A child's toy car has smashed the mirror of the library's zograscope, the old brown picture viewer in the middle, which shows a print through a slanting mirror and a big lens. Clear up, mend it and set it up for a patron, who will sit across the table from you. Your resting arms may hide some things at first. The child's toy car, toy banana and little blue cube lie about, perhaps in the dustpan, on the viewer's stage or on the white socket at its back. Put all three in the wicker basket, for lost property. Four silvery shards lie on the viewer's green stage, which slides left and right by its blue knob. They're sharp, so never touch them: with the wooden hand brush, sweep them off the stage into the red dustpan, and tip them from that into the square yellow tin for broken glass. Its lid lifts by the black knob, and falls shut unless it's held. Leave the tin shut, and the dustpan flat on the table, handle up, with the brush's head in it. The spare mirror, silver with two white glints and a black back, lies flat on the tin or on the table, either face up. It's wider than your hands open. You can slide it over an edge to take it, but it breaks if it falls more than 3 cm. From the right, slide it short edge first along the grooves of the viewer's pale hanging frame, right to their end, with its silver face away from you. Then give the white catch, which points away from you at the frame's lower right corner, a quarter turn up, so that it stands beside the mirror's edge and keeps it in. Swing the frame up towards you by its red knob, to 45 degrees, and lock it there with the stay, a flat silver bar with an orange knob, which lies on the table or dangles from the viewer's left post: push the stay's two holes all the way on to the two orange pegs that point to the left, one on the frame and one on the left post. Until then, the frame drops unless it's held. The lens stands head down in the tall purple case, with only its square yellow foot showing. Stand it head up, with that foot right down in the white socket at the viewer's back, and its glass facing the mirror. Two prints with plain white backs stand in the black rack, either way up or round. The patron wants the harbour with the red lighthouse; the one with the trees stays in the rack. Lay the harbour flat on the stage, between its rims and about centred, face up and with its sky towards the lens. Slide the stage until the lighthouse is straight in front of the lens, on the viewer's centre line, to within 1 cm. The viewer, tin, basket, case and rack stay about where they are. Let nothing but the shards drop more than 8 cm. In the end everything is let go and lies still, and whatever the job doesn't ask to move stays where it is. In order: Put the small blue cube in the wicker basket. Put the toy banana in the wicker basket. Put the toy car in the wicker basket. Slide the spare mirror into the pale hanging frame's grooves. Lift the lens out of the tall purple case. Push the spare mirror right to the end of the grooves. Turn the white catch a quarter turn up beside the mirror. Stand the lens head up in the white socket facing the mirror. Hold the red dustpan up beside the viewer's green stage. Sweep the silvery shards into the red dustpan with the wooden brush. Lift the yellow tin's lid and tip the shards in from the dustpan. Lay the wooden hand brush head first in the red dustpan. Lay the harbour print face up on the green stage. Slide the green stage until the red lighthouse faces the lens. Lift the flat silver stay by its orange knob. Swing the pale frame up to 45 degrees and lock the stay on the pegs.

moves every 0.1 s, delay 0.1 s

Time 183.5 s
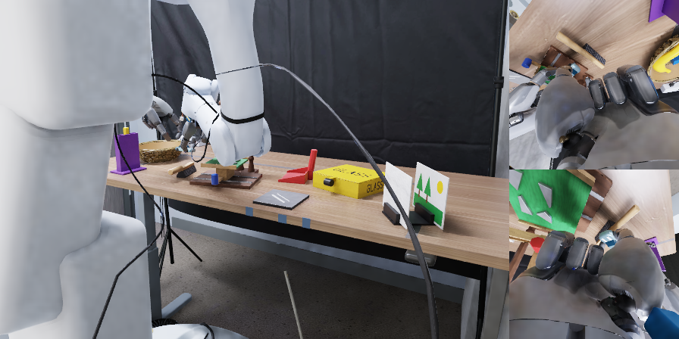C514 R445558558468594513458498409027e492531434 L429551566529594484535506594042e328504481

R499498501
hold
hold
hold
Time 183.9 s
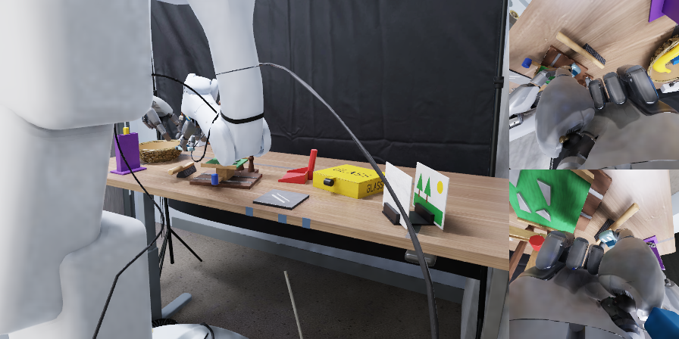C514 R445558558468594513458499409027e492531434 L429551566529594484535506594042e328504481

hold
L505507499499503501500
L509512497498505501500
L510512497499505501500
L508509498
L507508498
